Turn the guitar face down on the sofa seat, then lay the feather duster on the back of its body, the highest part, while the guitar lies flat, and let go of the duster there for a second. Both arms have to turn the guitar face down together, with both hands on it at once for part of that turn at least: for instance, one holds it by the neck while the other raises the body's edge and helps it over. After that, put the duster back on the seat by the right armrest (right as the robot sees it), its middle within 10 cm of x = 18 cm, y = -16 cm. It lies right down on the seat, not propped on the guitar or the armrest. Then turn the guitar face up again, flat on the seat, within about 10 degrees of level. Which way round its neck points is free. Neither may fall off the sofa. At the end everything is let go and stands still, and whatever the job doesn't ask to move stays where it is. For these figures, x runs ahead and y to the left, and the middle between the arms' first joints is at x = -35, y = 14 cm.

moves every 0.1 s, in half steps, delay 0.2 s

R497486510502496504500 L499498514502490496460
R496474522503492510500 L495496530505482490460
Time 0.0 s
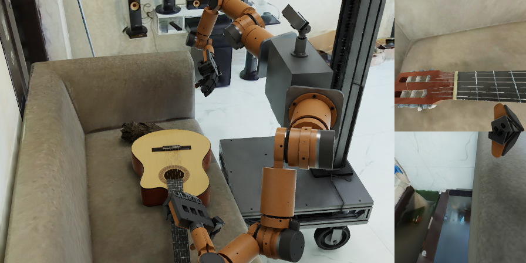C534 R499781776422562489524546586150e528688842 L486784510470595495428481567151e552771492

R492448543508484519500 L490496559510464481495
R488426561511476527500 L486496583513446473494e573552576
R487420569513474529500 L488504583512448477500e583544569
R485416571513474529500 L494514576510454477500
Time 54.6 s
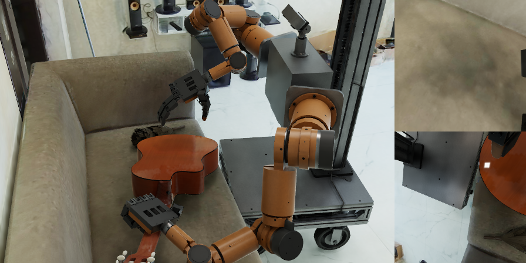C534 R494754654526596507591478466150e512662721 L451794528481598510404480518000e558777503

R494458483499482530500 L517488490500488460500
R494458483499482530500 L519484488500486458500
R491458485501482532500 L521482488501486454500
R489462485501484534500e511506487 L523480490499486452500
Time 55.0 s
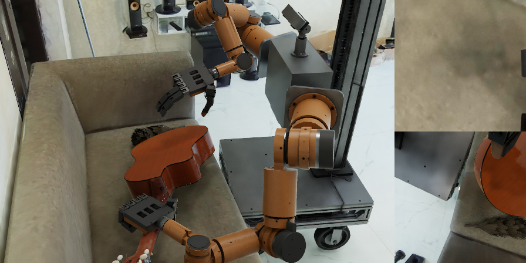C534 R492744650501600507598500480150e518658719 L455792526509599513401508510000e558774496

R485464484499484534500e505514486 L523474490497486451500
R487472485499486530500 L521472492499486454500
R485474486501490528500 L519472494498488456500e451454471
R487478489502492524500 L515474495498490462500e451458485
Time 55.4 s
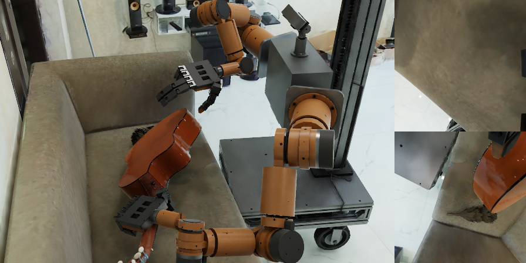C534 R490736647475597505596526493150e522659716 L461787525545588518411546499000e552766484

R491482493500494518500e485522492 L512476499499490470500
R494490495501496512500e472526499 L508484499500494480500
R496498498499498506500 L504488498499496486500
L502494500501498492500e487498513
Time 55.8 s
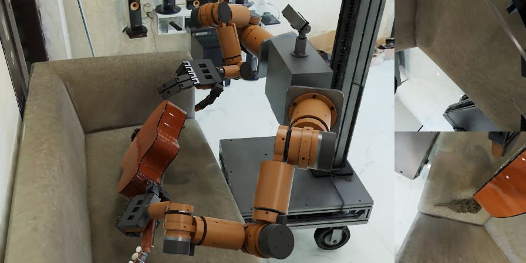C534 R487731645458591504591542498150e523661714 L464782524565572522427568492000e543757480

Le494508516
hold
hold
hold
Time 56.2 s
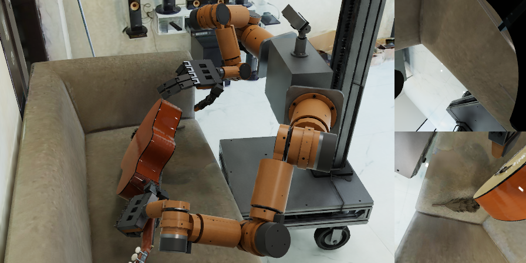C534 R487731644456590503590544499150e521663714 L465781524569569523431572491000e540756481

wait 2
R480506498500498496500
R462512498501498492500
R441528502503498490500
R432544501503496490500e436524534
R447554503e444544516
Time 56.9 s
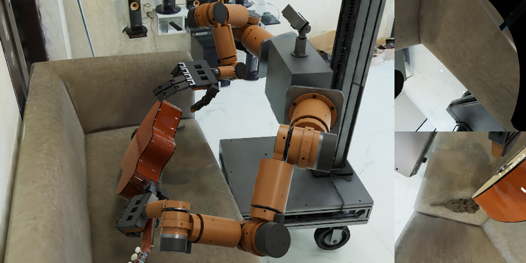C534 R481733644460592503592540501150e517663717 L465781524569569523431572491000e540756481

R467564505
R481546504500500498488
R490528503500500498488
R492510501500500500482
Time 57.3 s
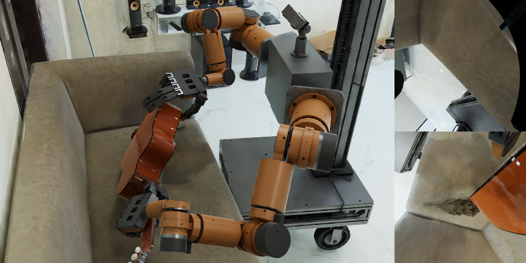C534 R472744644463593503593537502144e508671719 L465781524569569523431572491000e540756481

R492500499500500500482e483510510
R492498499500500500481e481510512
R492498501500500500482
R492498499502500500483
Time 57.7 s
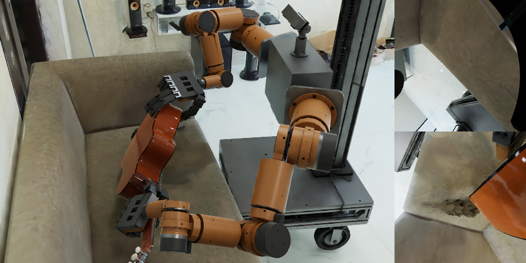C534 R470746644464593503593536503113e506674720 L465781524569569523431572491000e540756481

R492496497500500500484
R494494497500500500484
R496494496500500500490
R498496498500500500494e491504505
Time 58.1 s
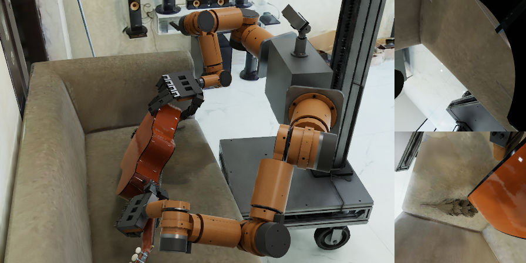C534 R468745643464593503593536503087e505673721 L465781524569569523431572491000e540756481

R498498498e491506505
hold
hold
hold
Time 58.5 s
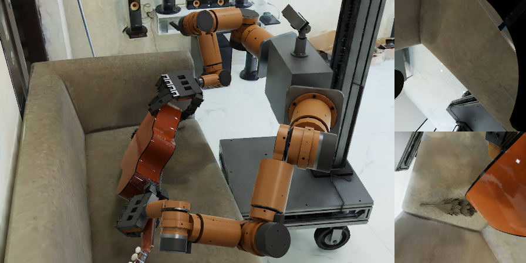C534 R468745643464593503593536503081e504674722 L465781524569569523431572491000e540756481

hold
R502494502 L496500498495504508500
R502488502502500498500 L492500495492510515500
R500480502505500494500 L484500494487516527500
R500474502505500492500 L479498492484518537500e513524515
R502472500503500492500 L479496494486516541500e524534521
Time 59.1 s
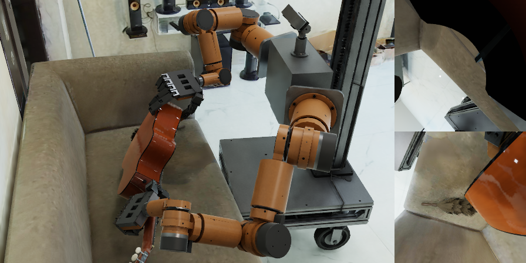C534 R468743643465594504594535503080e504671723 L463781523563576516424564492000e541757481

R504472498503500492500 L476492498487514545500
R506476497503502492500 L476492498491512551514
R508478497501504492500 L476492500496508556506
R512478497501504490500 L476490504498508562500
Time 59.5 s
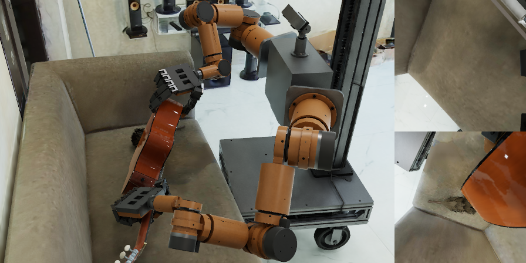C534 R469738643471595508596529504080e504665727 L457779522533594499406533497003e548764485

R515478495503504488500 L471484505499510568500
R517478496501504486500 L475480508503510569509
R519478496499506486500 L477474510505508567508
R514480497500506484500 L485472513508508557500
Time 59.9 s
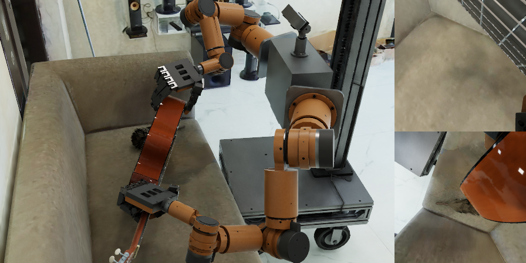C534 R472734643480597511598521501081e506660729 L450775522480598495402480506006e560776498

R512482497500504482500 L491472513509510549500
R502482500499506474500 L497470510508508543500
R494482501497506466500 L503468512509508535500
R483490504496504461500 L509474509506508525500
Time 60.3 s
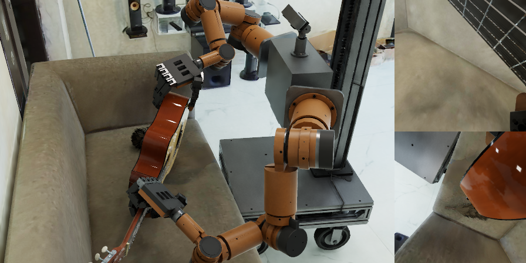C534 R474730643494599512600506497081e506656733 L447768523439579501421439510011e562780511

R475500508494504459500 L513476507502506518500
R471496509494504459500e488486543 L513484507503504508500
R473488505496504459500e503478530 L515490508508506499500
R469492509498504462500 L515490510508506499500
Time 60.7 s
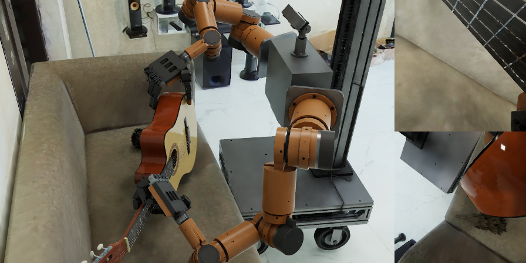C534 R471729644525596510597476494080e500655743 L449762526426567507434426511011e560780514

R471502507494502459500 L513490509510506499500
R473512509492502461504 L513490509510506499500
R473518511492502463500e487514509 L511490511510506499500
R471524511491500465500e488516501 L509490511510508499500
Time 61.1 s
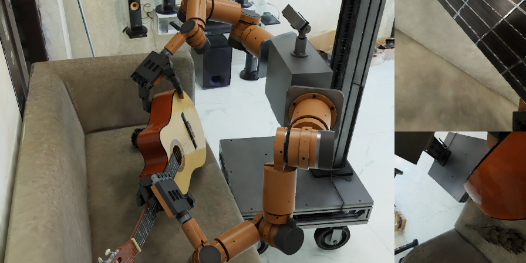C534 R465729646553584507585447494082e497656748 L452760528427567515434426509011e560780514

R471524509491500471500 L507490511508506499500
R473532511491502473504 L505488509510504497500
R475536512490500477500 L503488508515506495500
R477538512490498479500e482532500 L503490510517504494490
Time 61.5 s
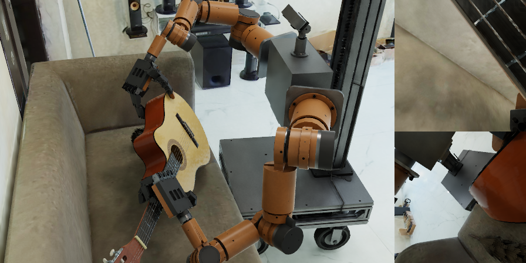C534 R459735649572569503569428498087e492662750 L454758530429566524433426507011e560780515

R479540512490498481500e491524493 L505490513517504494490
R481528508493502487504 L505492511515504495500
R489520505495502491500 L503494506511502495500
R496510502 L502496504
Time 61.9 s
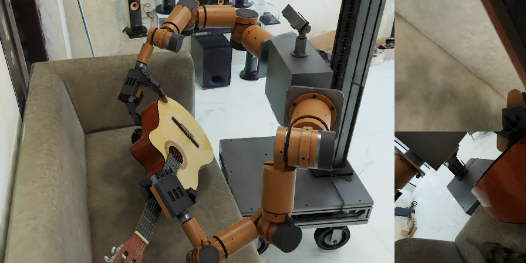C534 R454743652582558500558418504092e488669751 L455756532433566534430429500000e559780518

hold
hold
hold
R502494500500500500526 L500494500504500498500
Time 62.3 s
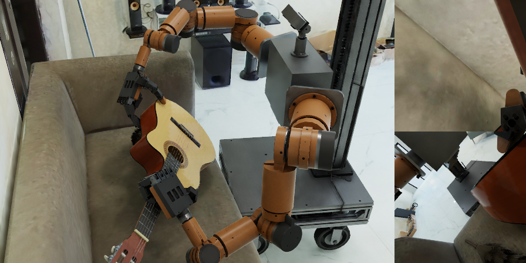C534 R453745652583555499555417505096e487671751 L455755533434566536429430498000e560780520

R504490502500500500526 L498488502507500495500
R498486504500500500537 L496486504507500495500
R489484505500500500530e509486489 L494486503507500495500
R481482506501500508510e517474488 L496504502501496488500
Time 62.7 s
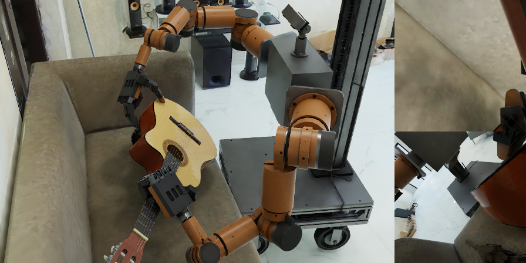C534 R453744653583555499555417505130e487670751 L455754533436566538427432496000e560781520

R475482508502502516500 L498522500496492483500
R473480509504504524500 L498540498494490475500
R471480511507504533500 L498554498495488467500
R486470521509502535500 L498564496498486464500
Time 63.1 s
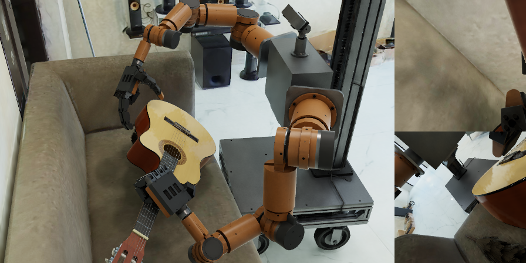C534 R449740654578562498562422504150e492664749 L454757533442573535420440493000e563781522

R503458526509502535500 L500568496498484462500
R503458528509504533500 L503564494501488468500
R504460524507502529500 L505560494505490474500
R502474518506500521500 L504552496502494480500
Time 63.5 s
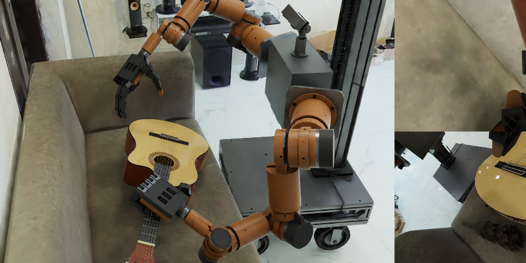C534 R447733657561579499579439499150e507648744 L453771532461588527408464484000e570783524

R501486510503502510500 L504548496499498488500
R502494504 L502548496497498492500
L502548496493498493500
L503548494489500493500
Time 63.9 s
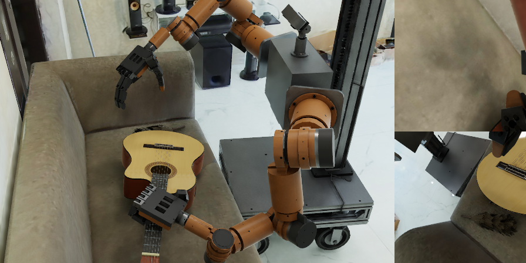C534 R448728660550586500586450496150e523642737 L454783530471592526405476480000e574784525

L503550494487500491500
L505558494484506484514
L505566494478514478508
L505556494478516478507
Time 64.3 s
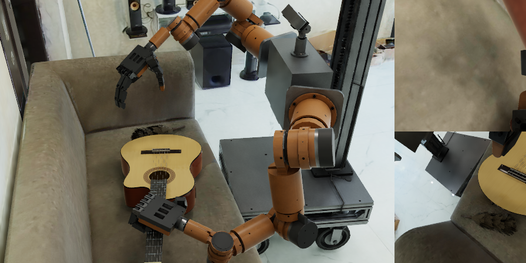C534 R448728660550586500586450496150e523642737 L454794529479596517403482482003e574783523

L504544496482516480505
L513522495483516486540
L522504496485514488540
L530496497493510493540
